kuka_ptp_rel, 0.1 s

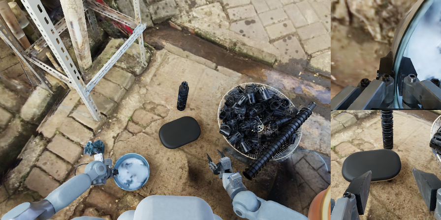R joints -72 14 -20 125 53 9 30, 375 -203 299, 80 31 -51, 37 -93 0, 54. L joints 55 -32 24 -93 -108 28 -36, 289 295 46, 11 -14 -99, 26 -95 16, 4. Camera 68 22 1519, 39 1 -92, 4 -100 1

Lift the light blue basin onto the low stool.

R: GRIP(54.9)
L: PTP_REL {A1 0.08, A2 1.74, A3 -0.63, A4 -2.65, A5 -1.93, A6 0.02, A7 -1.48}
L: GRIP(0.0)
